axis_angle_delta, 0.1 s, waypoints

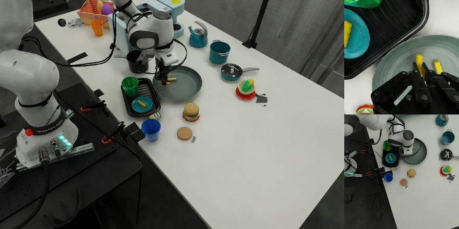R 523 6 40, 2 1 -100, 83 55 2, 12. Camera 44 -638 791, 39 48 -78, 78 -63 0

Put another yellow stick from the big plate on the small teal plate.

position: -3.8 -0.6 3.6; rotation: 0.03 0.15 -0.99 7.0; gripper: 0.0
